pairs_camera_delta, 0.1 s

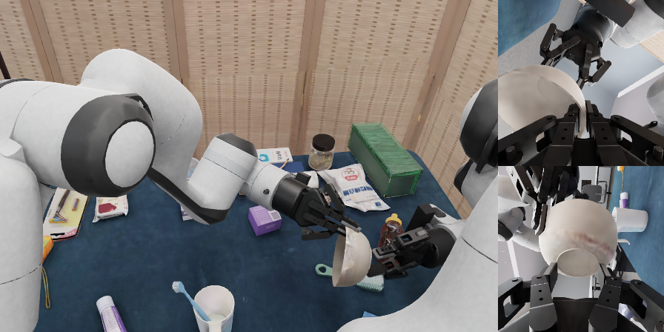R 247 185 783, -95 15 -27, -7 74 67, 48. L 193 120 783, 82 42 -40, 36 -91 -21, 6. Camera 850, 1 -75 -66

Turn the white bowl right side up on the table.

R: position x=+0 y=+0 z=+0 rotation rx=-0.1 ry=-0.1 rz=-0.1 grip=-40 | L: position x=+0 y=+1 z=-3 rotation rx=+0.3 ry=-0.2 rz=+0.2 grip=-6
